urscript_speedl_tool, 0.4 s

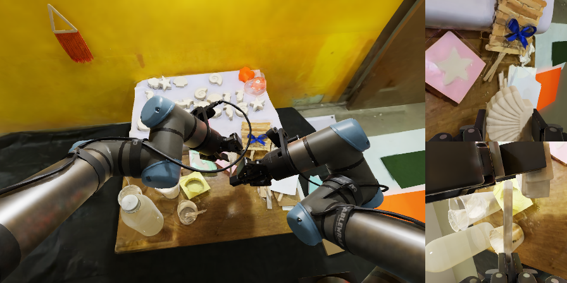R 62 569 215, -76 64 -8, 64 75 -14, 8. L 69 598 312, 64 77 7, 76 -64 8, 48. Camera 732, 0 85 52, 100 0 0

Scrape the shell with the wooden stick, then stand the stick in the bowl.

speedl(in_tool([0.002, 0.008, 0.000, 0.00, 0.00, 0.00]), a=5) # right
rq_move(232) # right
speedl(in_tool([0.000, 0.000, 0.000, 0.00, 0.00, 0.00]), a=5) # left
rq_move(231) # left
